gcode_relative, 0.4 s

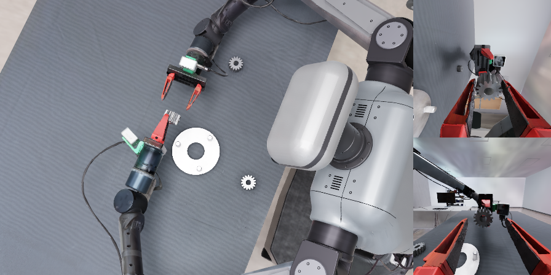R 423 -32 170, 0 97 26, 100 -1 1, 60. L 425 25 173, -1 -100 -1, 0 -1 100, 40. Camera 237 226 1376, 6 -16 -98, -93 -37 0

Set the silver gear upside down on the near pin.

T1 G91 G1 X-0.2 Y0.1 Z-0.7 A0.0 B0.0 C0.0 S60.2
T2 G91 G1 X0.0 Y0.2 Z0.0 A0.0 B0.0 C0.0 S0.0
